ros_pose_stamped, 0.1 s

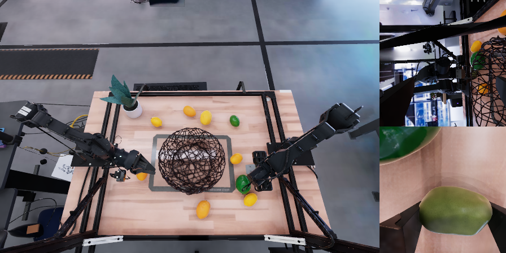R -100 -320 23, 2 -2 -100, 100 0 2, 57. L -127 153 247, -35 -92 -18, 4 18 -98, 79. Camera -253 14 919, 41 0 -91, 0 -100 0
right_pose: {position: {x: -0.1002, y: -0.3204, z: 0.0235}, orientation: {x: 0.708, y: 0.706, z: -0.002, w: 0.013}}
right_gripper: {position: 0.0569}
left_pose: {position: {x: -0.1274, y: 0.1533, z: 0.2470}, orientation: {x: -0.129, y: -0.757, z: 0.628, w: 0.124}}
left_gripper: {position: 0.0793}

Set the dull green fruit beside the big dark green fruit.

right_pose: {position: {x: -0.1006, y: -0.3192, z: 0.0333}, orientation: {x: 0.708, y: 0.706, z: 0.000, w: 0.010}}
right_gripper: {position: 0.0797}
left_pose: {position: {x: -0.1274, y: 0.1533, z: 0.2472}, orientation: {x: -0.130, y: -0.756, z: 0.629, w: 0.123}}
left_gripper: {position: 0.0795}
